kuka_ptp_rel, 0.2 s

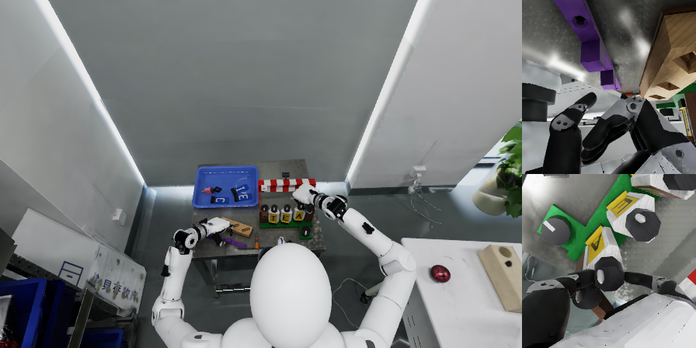R joints -80 -39 59 -95 27 5 52, 542 -124 145, 11 4 -99, 78 61 11, 28, tips -5 111 212, -5 156 204, -15 117 145, -33 120 143, -51 125 142. L joints -33 29 -5 -102 -30 -2 -73, 444 190 41, -35 -66 -67, 87 -49 3, 30, tips 86 100 177, 88 160 182, 74 120 126, 90 121 117, 107 125 111. Camera -59 52 1117, 62 -1 -78, -1 -100 0

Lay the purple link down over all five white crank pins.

R: PTP_REL {A1 0.34, A2 0.99, A3 0.66, A4 -2.04, A5 2.42, A6 7.39, A7 2.18}
R: GRIP(0.0)
L: GRIP(36.4)
